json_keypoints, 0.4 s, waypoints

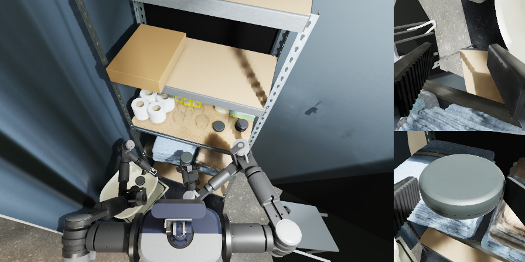R 459 -6 -63, 91 16 -39, 17 -99 -3, 72. L 448 198 -318, -25 -60 -76, 43 63 -64, 49. Camera -103 -34 1136, 54 -2 -84, 0 -100 3
{"right": {"points": [350.4, -25.8, -16.6, 451.5, 39.3, -62.0, 467.0, -51.4, -64.4]}, "left": {"points": [478.0, 270.6, -226.9, 463.0, 220.1, -340.1, 433.3, 176.3, -295.5]}}

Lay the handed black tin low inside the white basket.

{"right": {"points": [339.3, -23.5, -145.2, 427.9, 61.2, -179.9, 460.6, -17.7, -183.8]}, "left": {"points": [485.7, 249.7, -219.7, 465.1, 159.7, -303.6, 447.7, 133.1, -243.0]}}
